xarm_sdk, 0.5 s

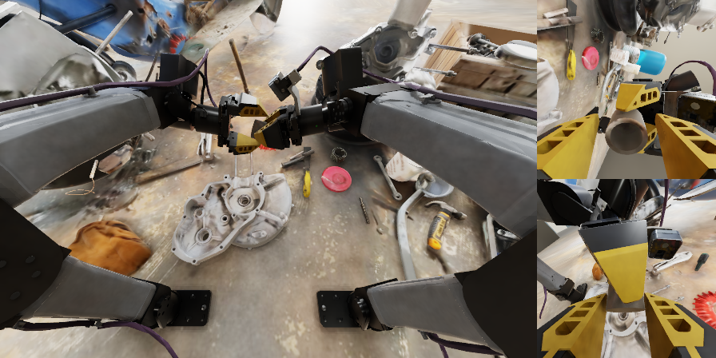R 345 1 251, 8 95 -30, 93 -18 -32, 42. L 352 7 249, 1 -97 -25, 25 -24 94, 67. Camera 53 -19 531, 51 1 -86, 0 -100 -1
right.set_servo_cartesian([345.3, 0.9, 250.6, -133.8, -64.0, 36.1])
right.set_gripper_position(381)
left.set_servo_cartesian([352.0, 7.4, 249.2, 105.1, 14.0, 4.6])
left.set_gripper_position(612)

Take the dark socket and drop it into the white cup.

right.set_servo_cartesian([342.3, -51.2, 261.4, -136.2, -62.6, 35.5])
right.set_gripper_position(0)
left.set_servo_cartesian([347.2, 39.1, 258.1, 104.9, 14.6, 4.3])
left.set_gripper_position(617)
